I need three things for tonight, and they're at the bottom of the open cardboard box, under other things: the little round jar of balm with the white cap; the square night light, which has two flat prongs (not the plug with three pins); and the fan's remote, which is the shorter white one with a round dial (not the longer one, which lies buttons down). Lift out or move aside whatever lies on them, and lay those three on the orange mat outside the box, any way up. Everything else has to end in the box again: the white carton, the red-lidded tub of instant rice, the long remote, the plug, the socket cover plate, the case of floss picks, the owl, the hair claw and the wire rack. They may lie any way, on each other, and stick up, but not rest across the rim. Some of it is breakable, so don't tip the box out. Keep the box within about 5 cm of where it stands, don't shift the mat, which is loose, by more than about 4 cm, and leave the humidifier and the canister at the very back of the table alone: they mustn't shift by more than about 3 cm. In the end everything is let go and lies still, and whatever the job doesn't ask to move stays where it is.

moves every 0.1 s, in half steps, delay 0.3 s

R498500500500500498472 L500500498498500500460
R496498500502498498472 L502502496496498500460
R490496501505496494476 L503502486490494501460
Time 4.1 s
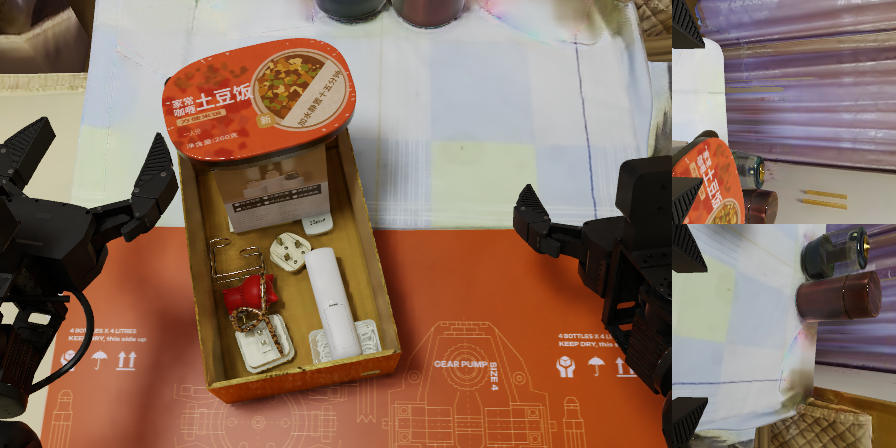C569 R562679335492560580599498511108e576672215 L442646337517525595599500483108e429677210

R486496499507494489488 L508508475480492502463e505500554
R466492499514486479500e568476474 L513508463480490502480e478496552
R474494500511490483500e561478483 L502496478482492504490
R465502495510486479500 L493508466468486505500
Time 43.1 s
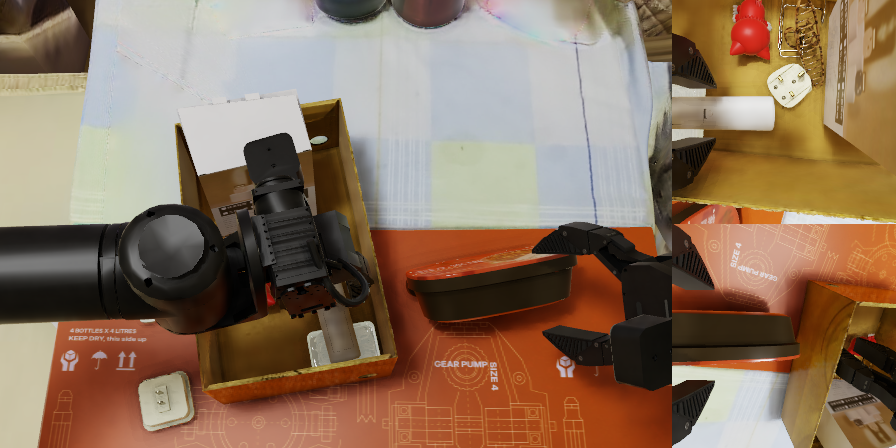C569 R549684303447579531486456589081e632600217 L493696304506600502597494525047e404619277

R485518507 L498510500e503488506
R483520510 Le503482506
R481522508 L498498504
R485518507
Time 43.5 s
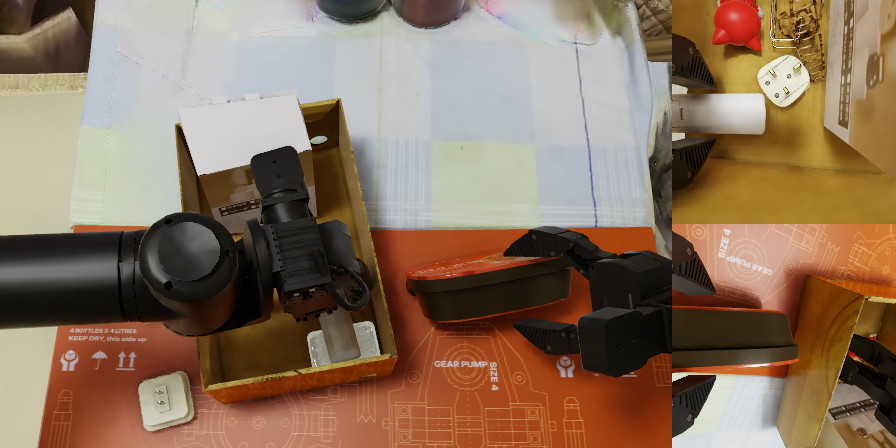C569 R545691306445578530486456589077e631605224 L493705305505600501597495526047e406622277

R486514505
R486512505
R488512505
R488512505
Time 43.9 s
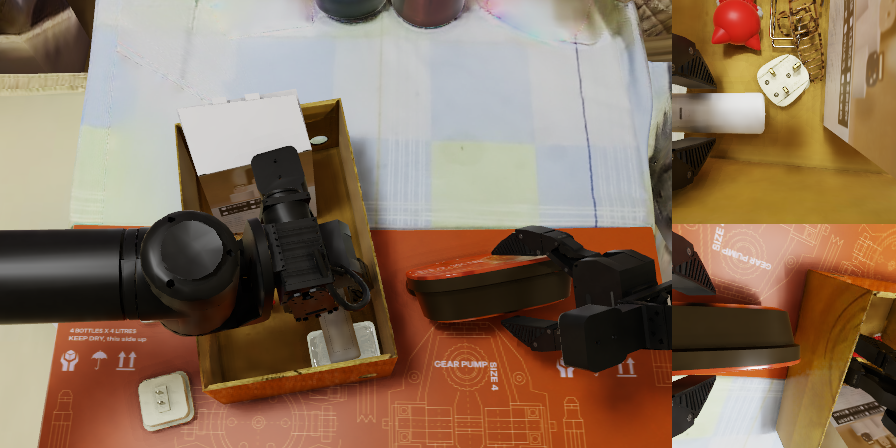C569 R542695307445578530486456589077e630608227 L493704305505600501597495525047e406620278

R488512505
R492506505
R496502502
R496500502 Le500490502
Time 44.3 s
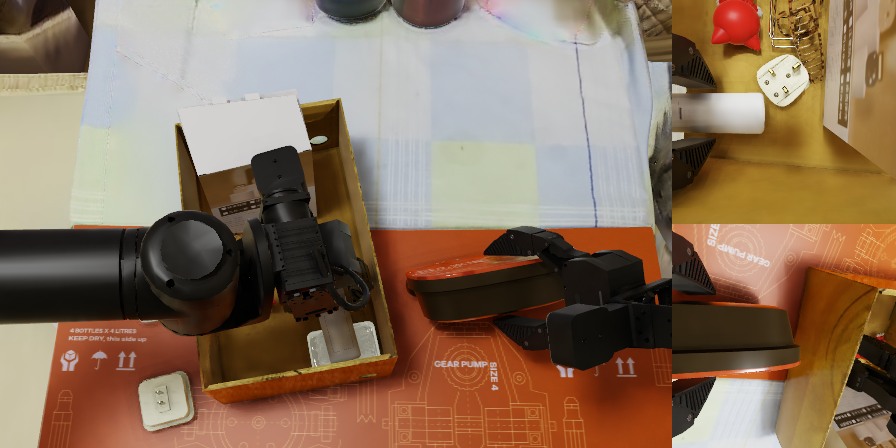C569 R540698308445578530486456589077e630609229 L493704305505600501597495525047e406620278

R496498500 Le500490502
R496498500
R496498500
R496498500
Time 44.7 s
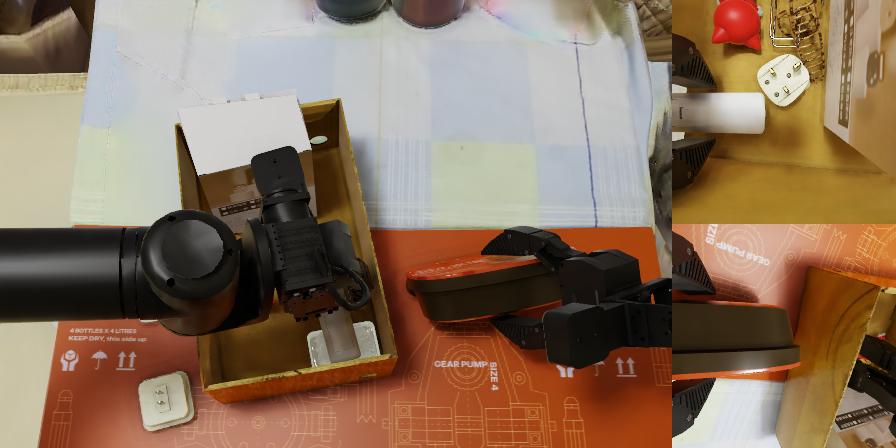C569 R540698309445578530486456589077e630610230 L493704305505600501597495526047e406620278

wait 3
R498500502500500502460 L500500500500502500460
R498500502500500502460 L500500500500502500460
R500502500500500500460 L498500502500500500461
R500502500500500500460 L498500502500500500463
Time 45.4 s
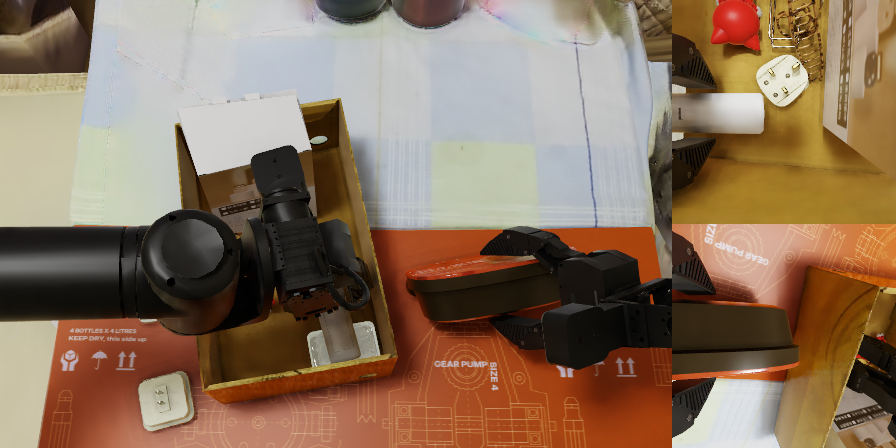C569 R539698309445578530486456589069e629610230 L493704305505600501597495525039e406619279

R500500500500500500460 L498500502500500500463
R500500500500500500460 L498500502500500500463
L494488501
L490474501
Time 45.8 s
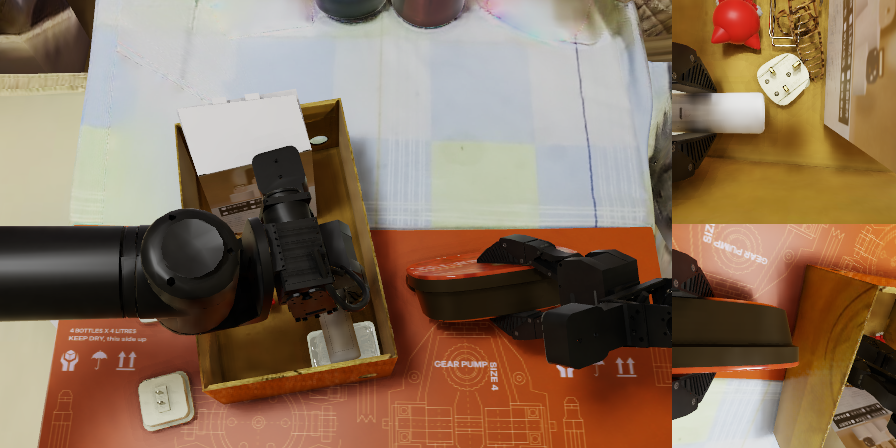C569 R539698309445578530486456589057e629610230 L493704305505600501597495524037e406619279

L484476497502508500490
L481484494502520500490
L469494489500532500490
L459500485502540500490
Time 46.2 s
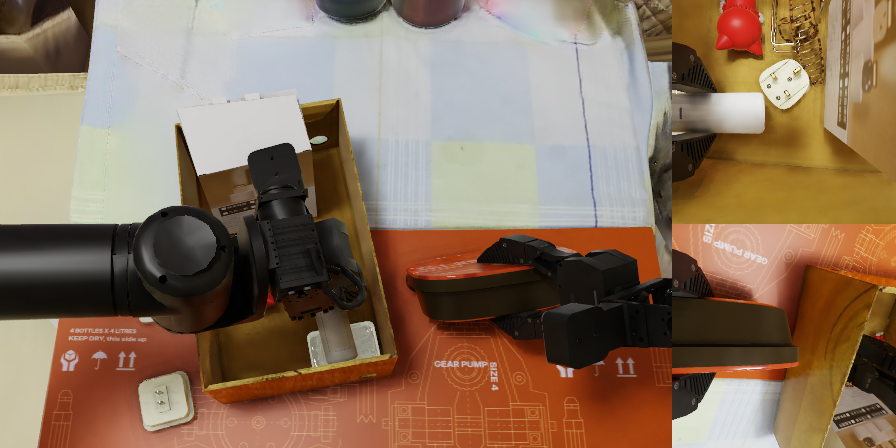C569 R539698309445578530486456589057e629610230 L491702305505600501597495523037e405617278

L457504490502536502490
L463504489500534502490
L474514496500522500490
L478526500500510500490
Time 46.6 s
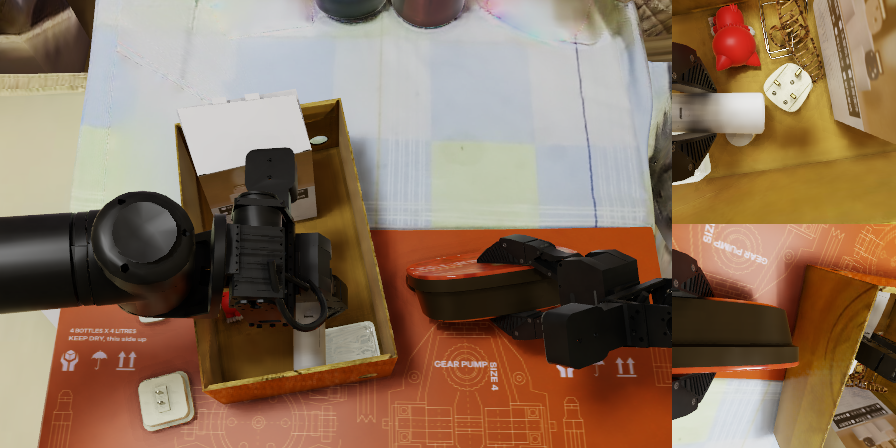C569 R539698309445578530486456589057e629610230 L486701301506600500600494498037e399614276

L488534497
L494536499
L496530500
L496526496
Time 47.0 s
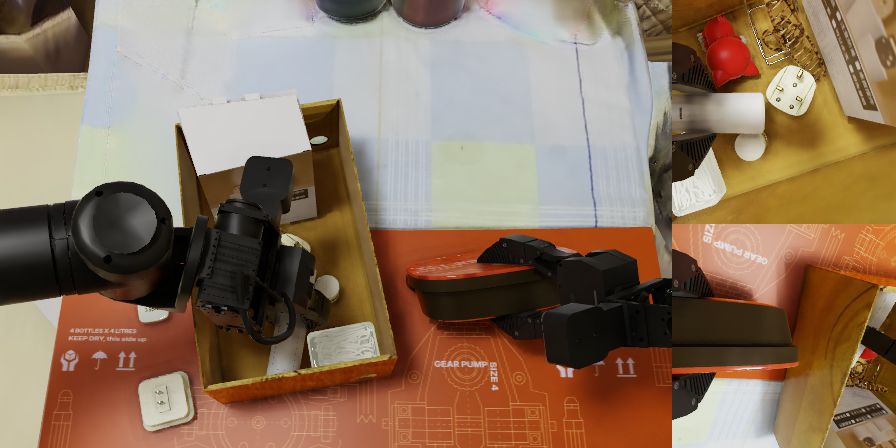C569 R539698309445578530486456589057e629610230 L482704300506600499598494484037e397613274

L498512500
L500506500
hold
hold
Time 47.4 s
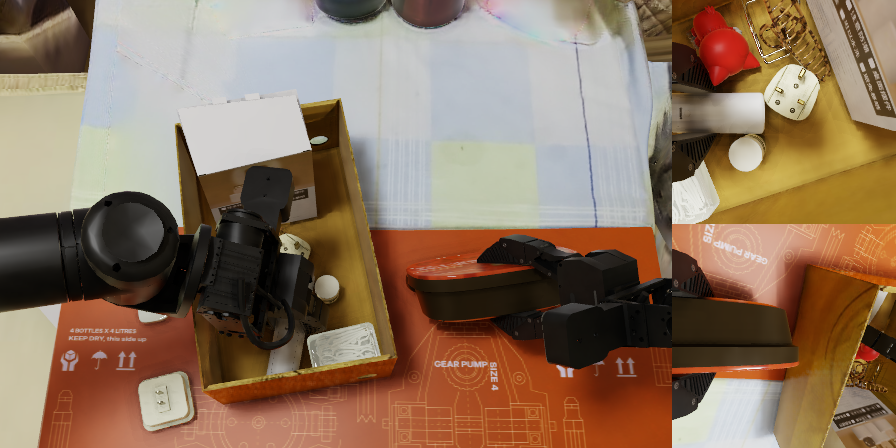C569 R539698309445578530486456589057e629610230 L481709299506600499598494484037e398615274

hold
L498500500500500502514
L498498500500500502506
L500482500500500500505
L500464502
L507450511
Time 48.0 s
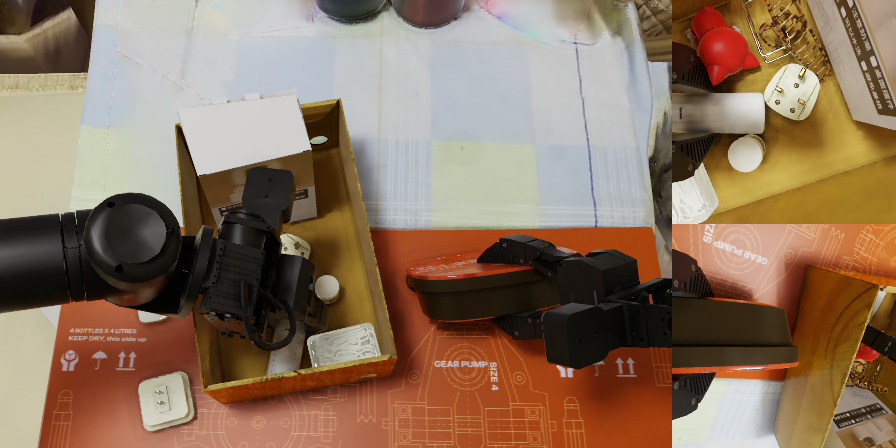C569 R539698309445578530486456589057e629610230 L481709299505600499599495484040e398615274

L513444517502504500500
L535464535502512500500
L551488554502518500500
L544500548502514500500
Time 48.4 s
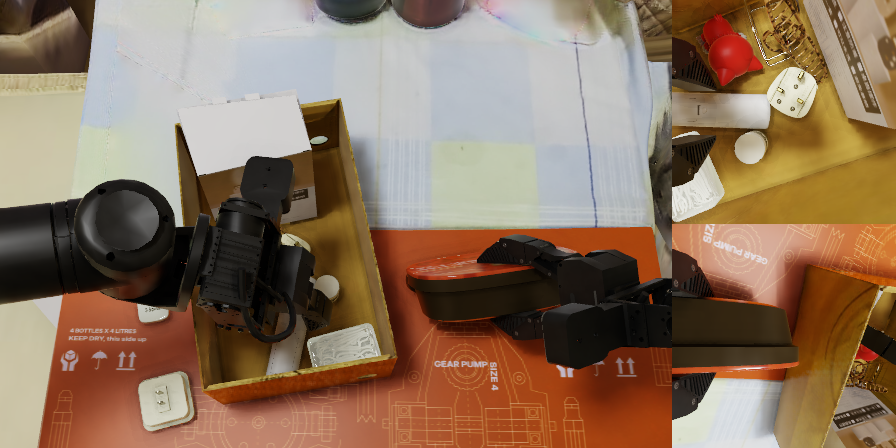C569 R539698309445578530486456589057e629610230 L482702300505600498598495483042e399613275

L529500538502508500500
L514500521
L505498512e504508502
L499498506e498508498
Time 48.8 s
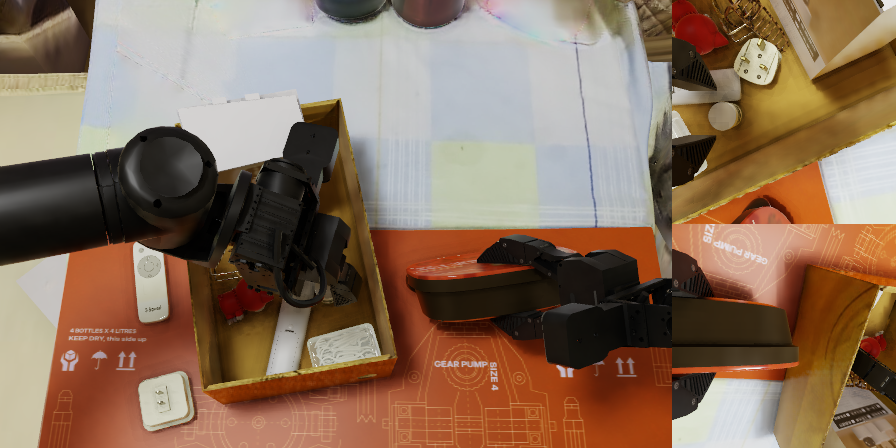C569 R539698309445578530486456589057e629610230 L491700308505600498596495472042e408611281

L500500500
hold
hold
hold
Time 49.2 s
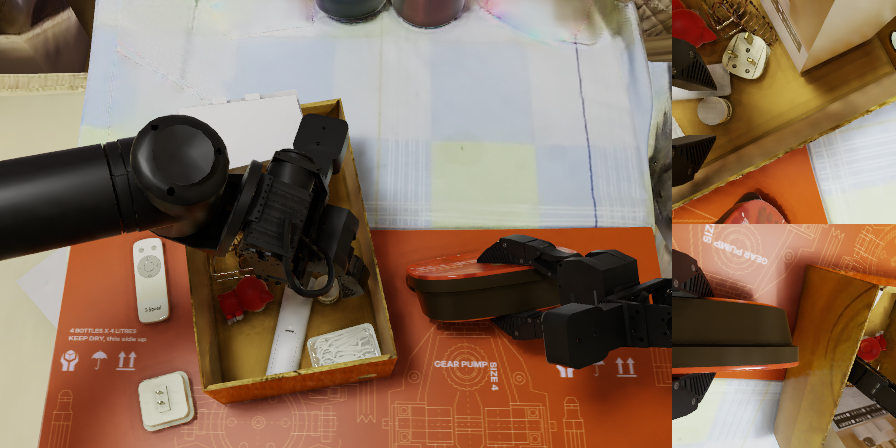C569 R539698309445578530486456589057e629610230 L492700309505600499596495472042e410612282

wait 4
L500510500
L500520500
L502522500
L502514498
L502510498
L502514500
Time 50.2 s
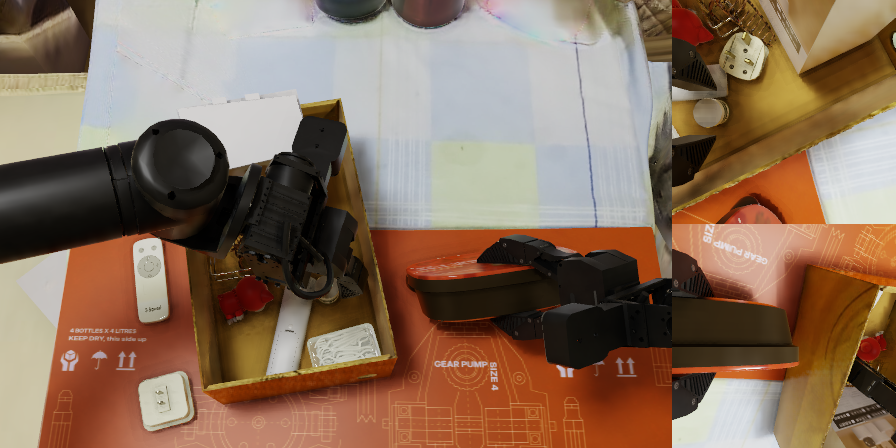C569 R539698309445578530486456589057e629610230 L492702309505600499596495472042e410613282

L502516500
L502516498
L502514498
L502510498
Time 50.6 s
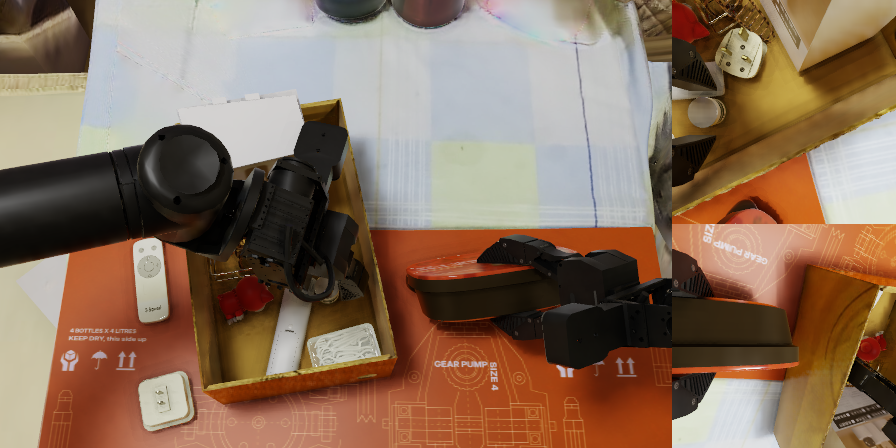C569 R539698309445578530486456589057e629610230 L492704309505600499596495472042e410614282

L502504500
hold
hold
L502502498498500500460
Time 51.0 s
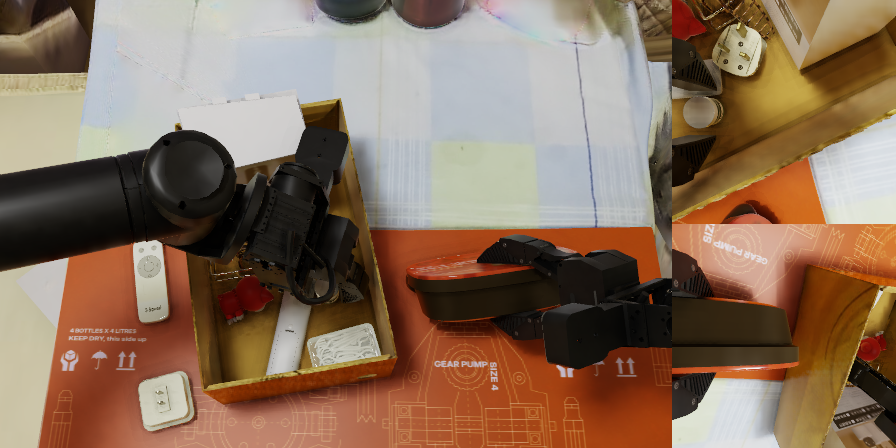C569 R539698309445578530486456589057e629610230 L492706309505600499596495472042e411615282

L502502498500500500460
L500500498500500500466
L500500498500500500471
L498500500498500500471
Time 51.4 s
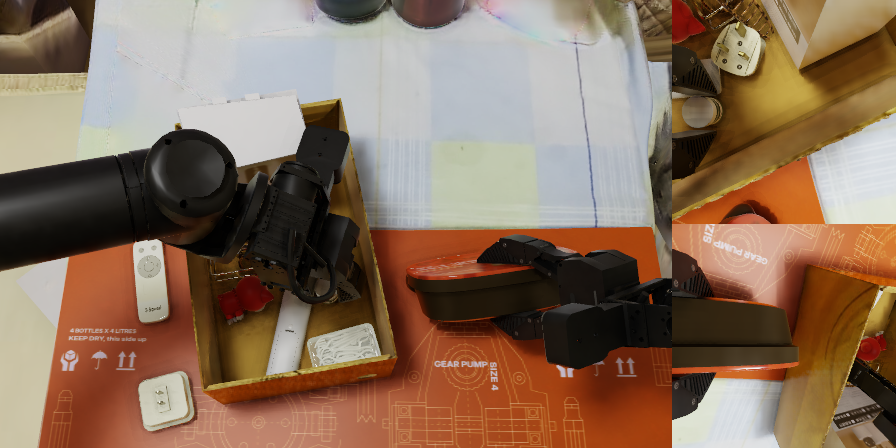C569 R539698309445578530486456589057e629610230 L492706310505600499596495472031e411615282

L498500500498500500471
R502488500498504498490 L498488500
R502476500498508498490 L498476498
R500434502496518498490 L492438499
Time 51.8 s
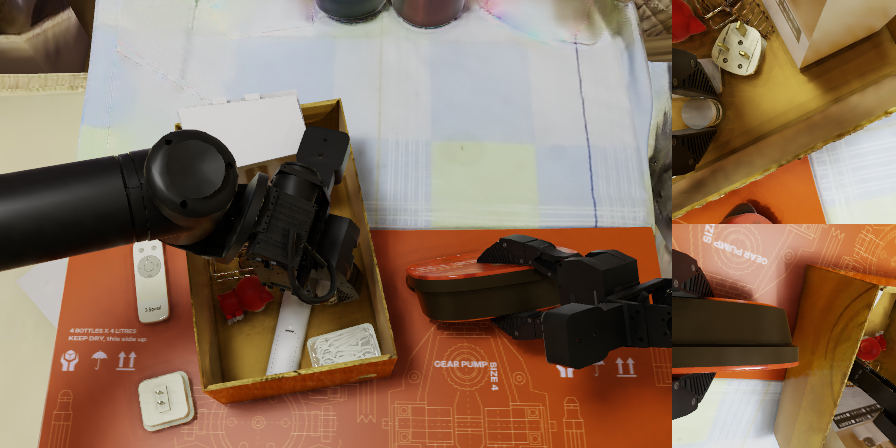C569 R539698309445578530486456589057e630609230 L492707309505600498596495472029e411614282

R501398508496530498490 L488408499
R497366510498534496490 L484384503
R499356508496538494490 L480374500
R483360512497540494490 L457388494504496498490
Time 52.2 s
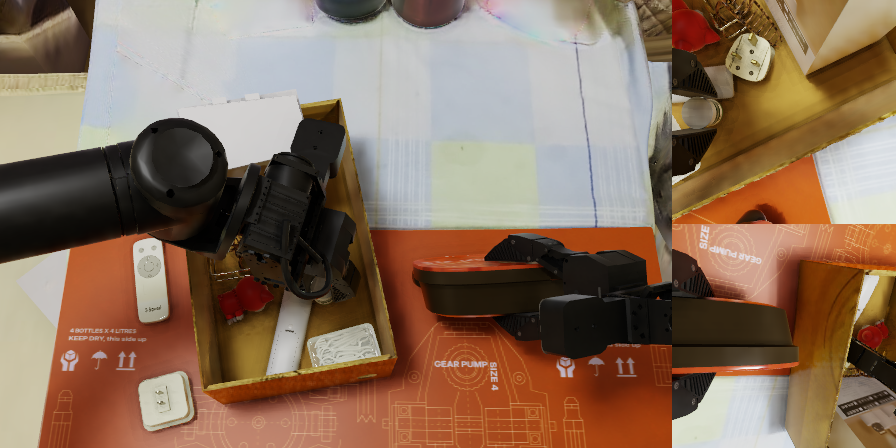C569 R541692308450581531496462592057e630607229 L491699308505600497596495472029e409611281

R465370515499540494490 L437408487504490500490
R449402512497540492490 L407446474502478500490
R443426511495546492490e408482666 L395470465502472498490
R426446500489552489490e390460664 L382490456500470500490
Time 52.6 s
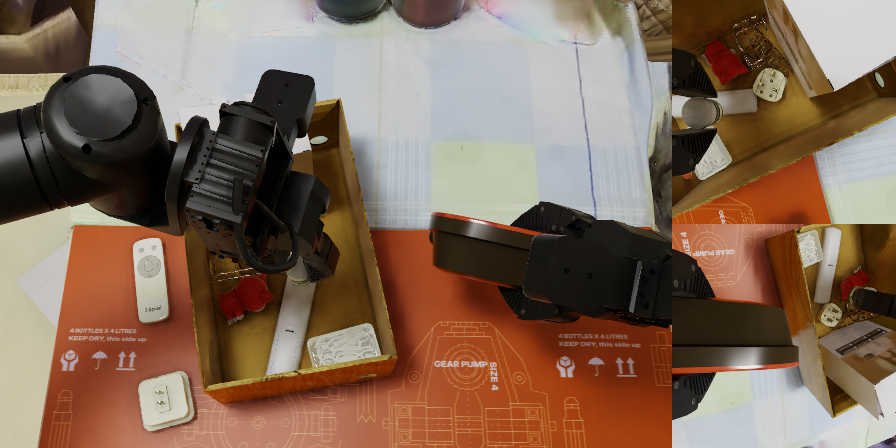C569 R540669308464585538523469592057e629602235 L483676307505600498597495475029e399601276

R411454496485558487490e373442659 L384496456500472500490
R403464496483566483490e356428651 L386506458500470500490
R404470500480574478490e341418640 L388514459500468500490
R412482502480576474490e334414621 L415544467500478500490
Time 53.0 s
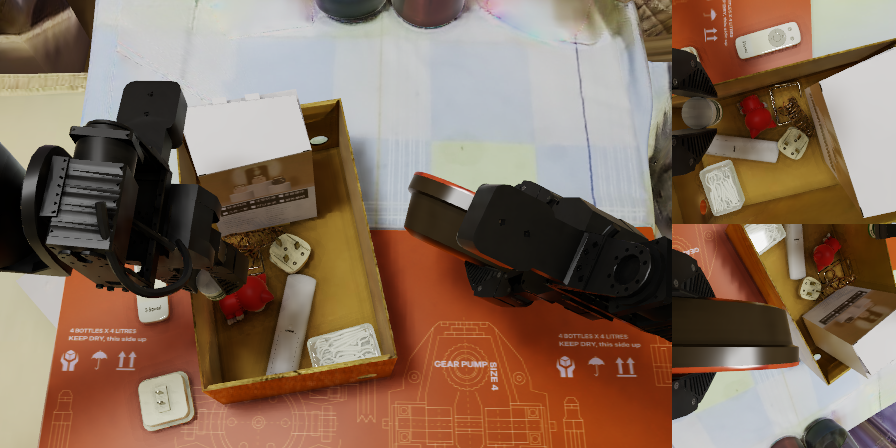C569 R531661310472586543543471585057e618600255 L460671300505600500600495495029e380600259

R420492503482572473490e337422592 L438570475500488500490
R424496503487554483490 L470600478496496500490
R426494506491546491490 L487618487
R426496504491544493490e387464522 L497608490
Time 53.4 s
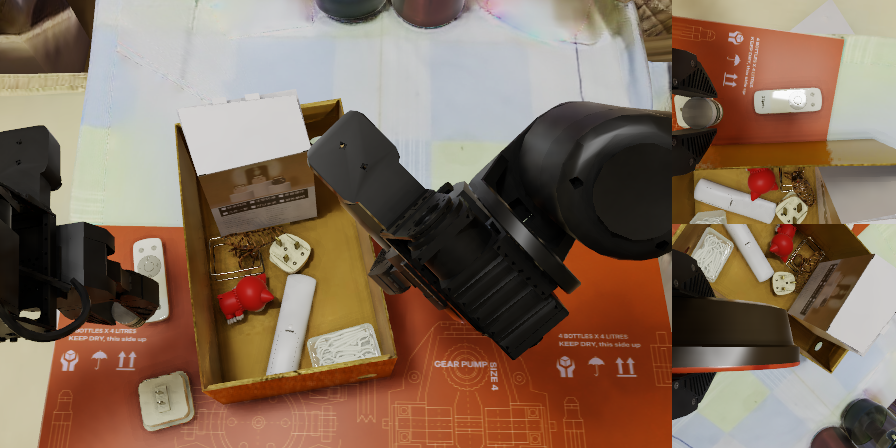C569 R511657308501593536577476559057e591589277 L439679293505600503599494514029e369604238

R426500500492544495490e391462511 L497588490
R446510507496532494490 L501562494
R462526507498520496490 L499546494
R480558506498510498490 L500532496
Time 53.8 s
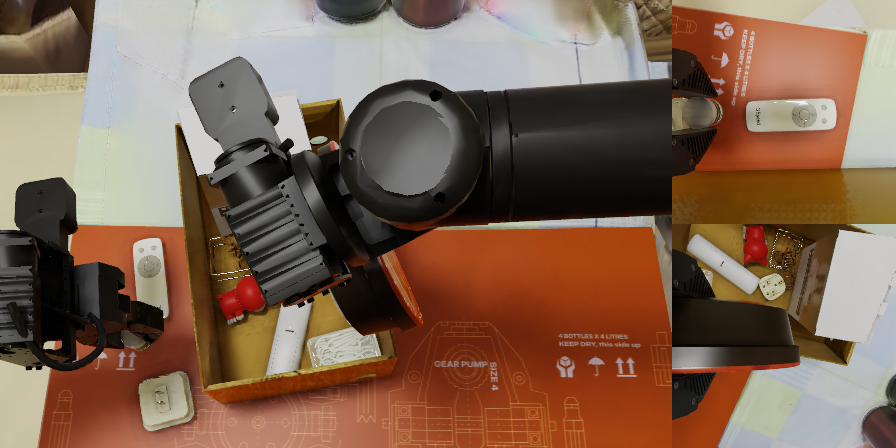C569 R498657308515595527590476536057e570583284 L437698293505600502599495515029e369608237

R490580503 L500524496
R498592502 L502512498
R496592502
R498588500
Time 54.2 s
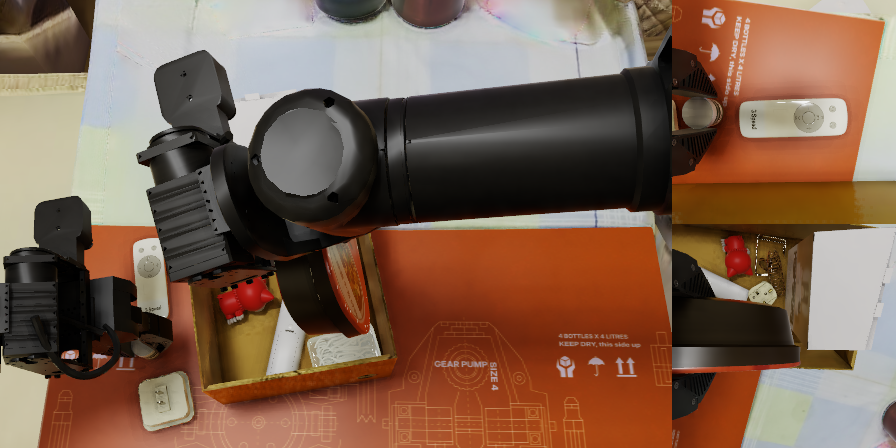C569 R491667310520595523594474524057e558586286 L437707292505600501599495515029e370610240

R498584500
R498564500
R498548500
R498530502
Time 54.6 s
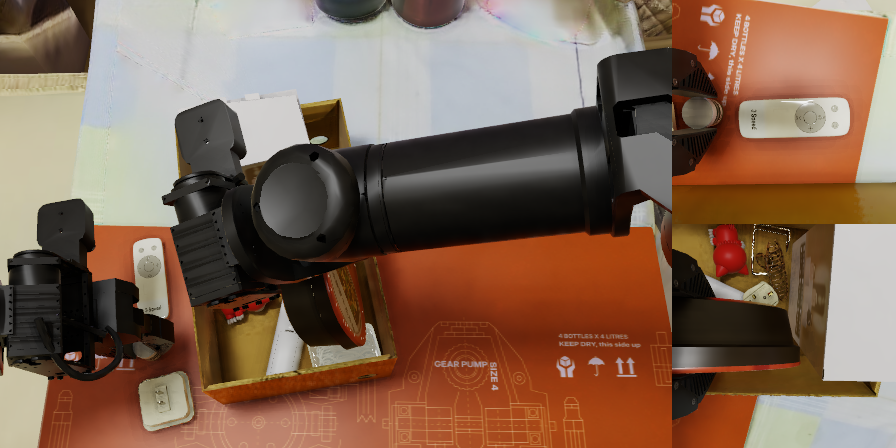C569 R490685310520595523594474524057e555594287 L437707292505600501599495515029e370610240

R500522502
R498510502
R498504500
hold
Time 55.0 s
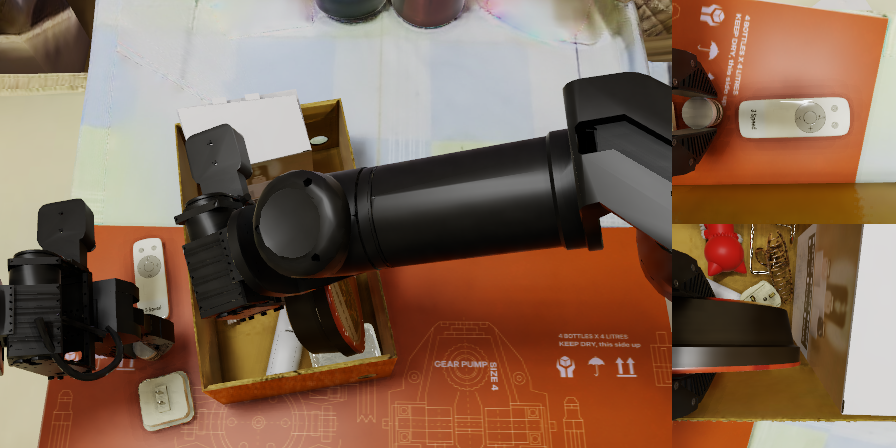C569 R490692311521595522594474524057e553598287 L437707292505600501599495515029e370610240

hold
R498502500
R498506500
R498508500
R500500500
R500500500
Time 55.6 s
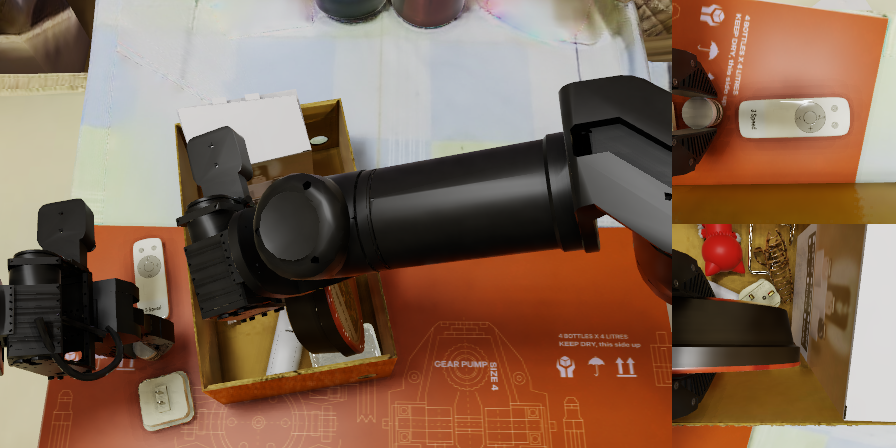C569 R490693311520595523594474524057e553599287 L437707292505600501599495515029e370610240

hold
hold
R500500500500500500516 L500500500500498500517
R500500500500500500516 L500498500500498500517
R500500500500500500514 L498480500500500500514
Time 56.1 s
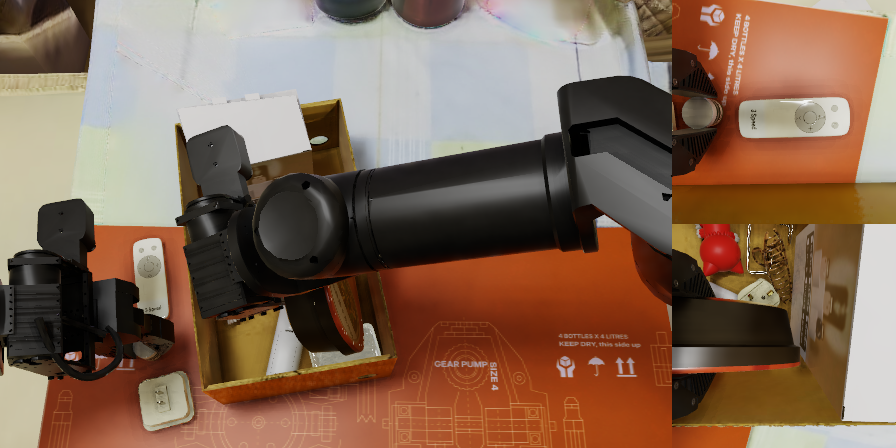C569 R490693311520595523594474524057e553599287 L437707292505600501599495515029e370610240

R500498500500500500507 L498462498500502498507
R498484496 L494420503
R493470493 L490388503
R489450489 L476382506
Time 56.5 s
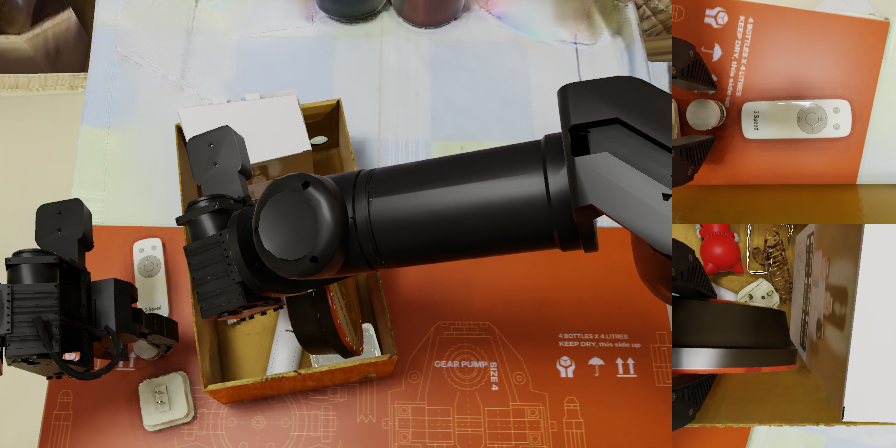C569 R490693311520595523594474524071e553599287 L437704291505600500599495515044e369609238

R487438487 L462390501
R487430487 L462422501
R489430489 L474448504
R503420492 L486474501
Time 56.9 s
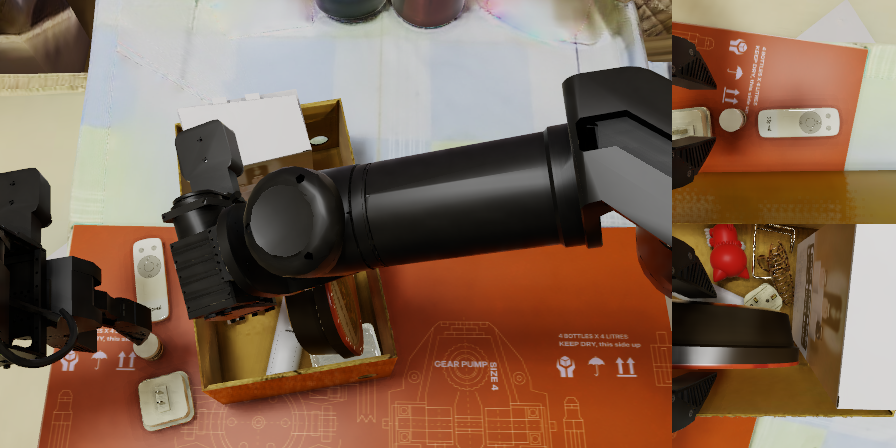C569 R488686309521595522594474524072e553596287 L433685290506600499599495515045e367606232

R516410495 L494488504
R541426505501490508500 L498496502
R561448511499478516500 L498496500
R592466516498470522500
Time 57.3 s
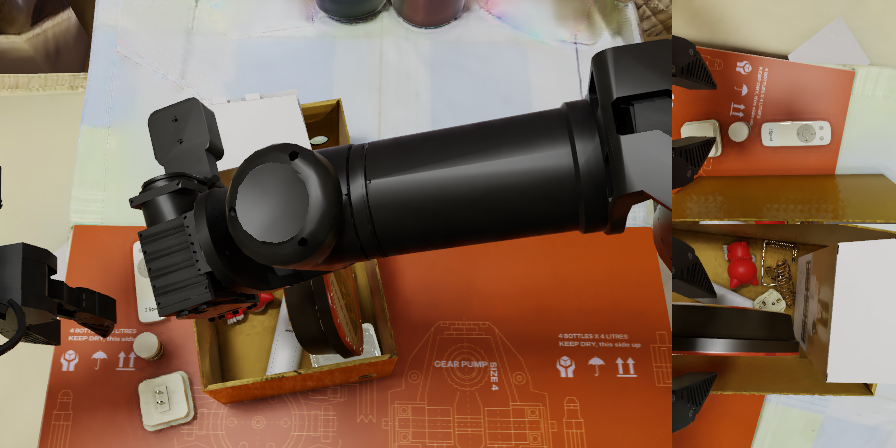C569 R487671306521595522594474524072e556589286 L429677290506600501599494515045e366605227

R606472517496466526500
R606478517496470522500e642494446
R594480516498474520500e614500444
R569486512497482514500
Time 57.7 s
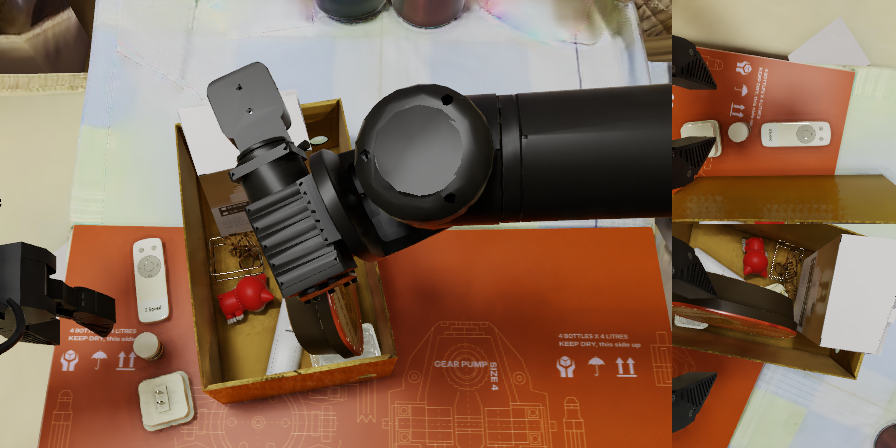C569 R501662308504597523590487542072e576584283 L429677290506600501599494515045e366605227

R549490510499490510500
R522494504500494504500
R510498501
hold
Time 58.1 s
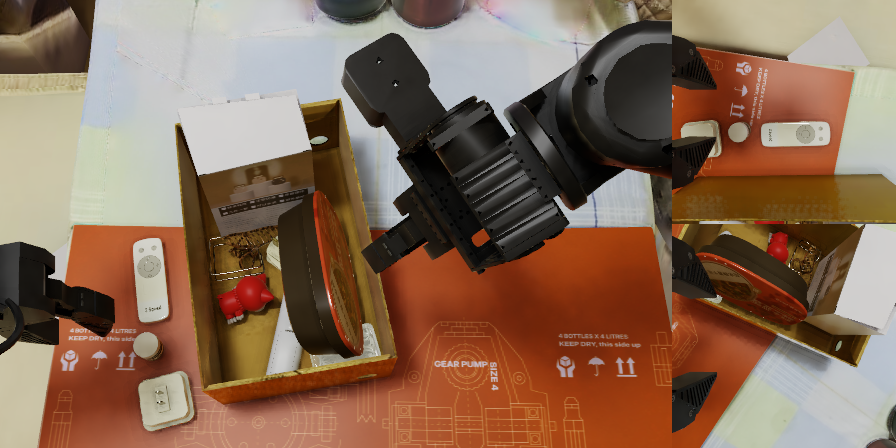C569 R517658311486597520581500558072e598584273 L429676290506600501599494515045e366605227

hold
hold
hold
hold
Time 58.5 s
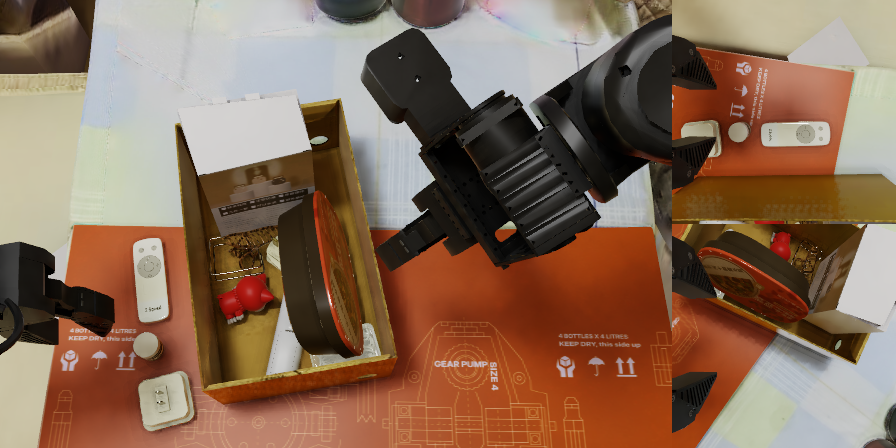C569 R519658311486597520581500559072e600585272 L429676290506600501599494515045e366605227

hold
hold
hold
hold
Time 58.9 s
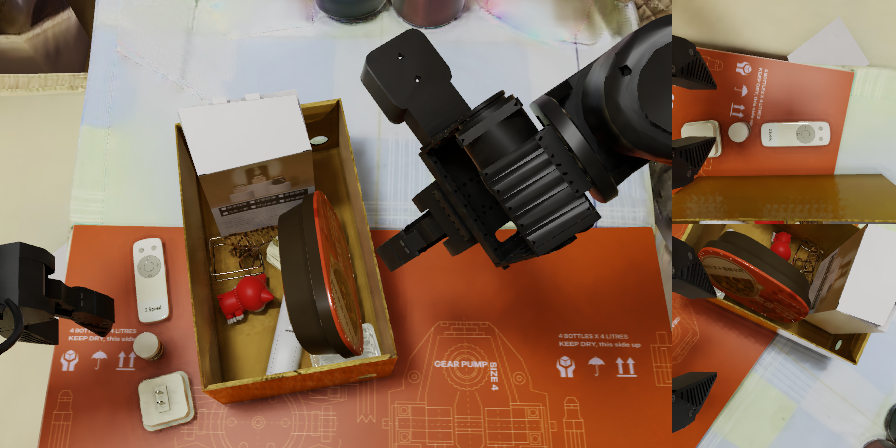C569 R519658311486597520581500559072e600585272 L429676290506600501599494515045e366605227

hold
hold
hold
hold
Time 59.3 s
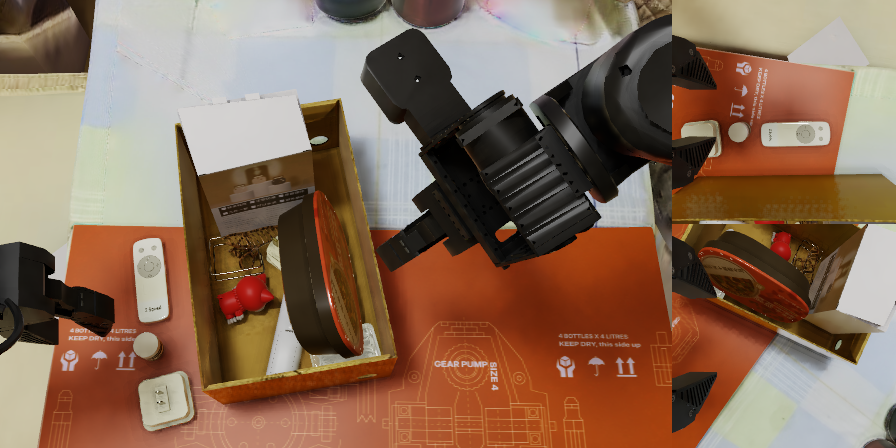C569 R519658311486597520581500559072e600585272 L429676290506600501599494515045e366605227

done
